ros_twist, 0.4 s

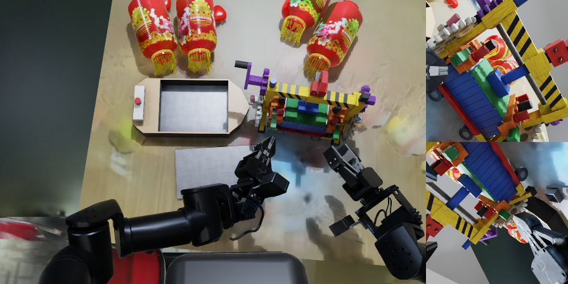R 374 -268 188, 84 52 -16, -25 63 74, 69. L 415 -123 96, 87 -41 -26, -49 -75 -45, 0. Camera 155 20 1162, 24 0 -97, 0 -100 0

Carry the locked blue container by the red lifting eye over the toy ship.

right_twist: {linear: {x: 0.029, y: 0.005, z: 0.050}, angular: {x: -0.44, y: -0.13, z: 0.51}}
right_gripper: {position: 0.070}
left_twist: {linear: {x: 0.000, y: 0.000, z: 0.000}, angular: {x: 0.00, y: 0.00, z: 0.00}}
left_gripper: {position: 0.000}
